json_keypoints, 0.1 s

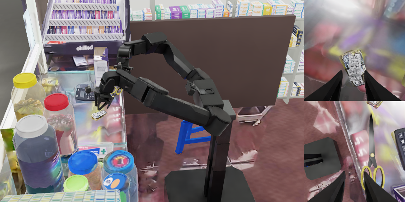R 579 -130 91, 14 42 -90, 95 -31 0, 32. L 716 61 64, 40 12 -91, 30 -95 1, 36. Base. Camera 599 1620 1151, -9 -82 -56, -99 11 0
{"right": {"points": [562.9, -180.2, 198.8, 554.7, -122.4, 90.8, 603.7, -138.4, 90.8]}, "left": {"points": [667.4, 46.6, 172.5, 724.5, 34.1, 63.9, 707.2, 87.9, 63.4]}, "base": [0.0, 0.0, 0.000]}

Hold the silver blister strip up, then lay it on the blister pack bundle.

{"right": {"points": [562.9, -180.2, 198.9, 554.3, -122.3, 90.9, 604.3, -138.6, 91.0]}, "left": {"points": [650.6, 68.7, 200.9, 708.8, 55.4, 93.0, 691.4, 109.2, 91.7]}, "base": [0.0, 0.0, -0.001]}
